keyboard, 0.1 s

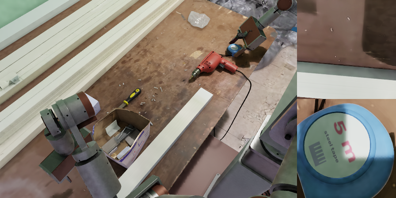R 454 884 934, -50 87 -3, -6 0 100, 84. L -228 765 257, -3 100 -1, 58 2 82, 84. Camera 914, 0 82 57, 100 0 0

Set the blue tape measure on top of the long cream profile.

R> f1
